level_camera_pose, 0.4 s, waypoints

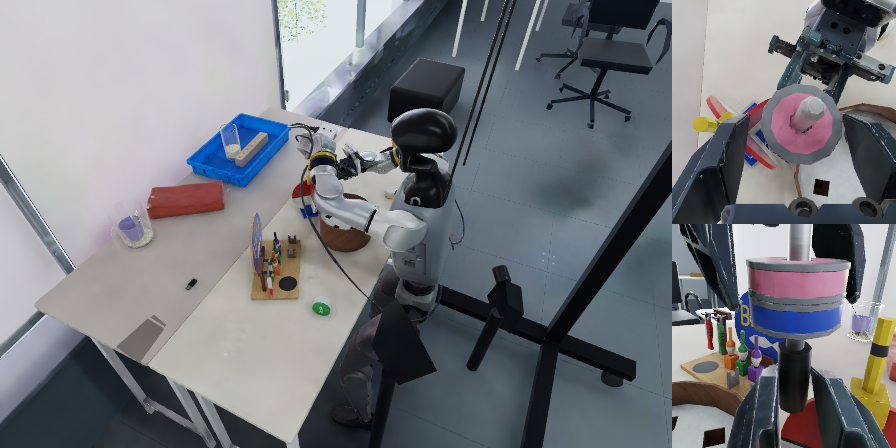R -21 807 1016, -78 -9 -62, -62 -4 78, 17. L -17 754 1017, 24 78 58, 90 3 -43, 53. Camera 966, 1 70 71, 100 -1 0
R495702504422491438438496578017 L496689504524578558590503457053

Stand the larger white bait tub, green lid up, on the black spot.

R494702503422496437437493578000 L493680497525577559591503458054
